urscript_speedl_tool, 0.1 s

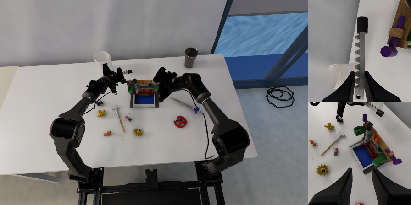R 3 722 480, -56 76 33, 46 -5 89, 33. L -245 796 627, 12 61 78, 22 75 -62, 16. Camera 979, -2 87 49, 100 3 0

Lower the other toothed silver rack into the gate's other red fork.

speedl(in_tool([-0.004, -0.002, 0.002, 0.00, 0.00, 0.00]), a=5) # right
rq_move(169) # right
speedl(in_tool([0.149, -0.034, -0.047, 0.67, 0.50, 0.75]), a=5) # left
rq_move(255) # left
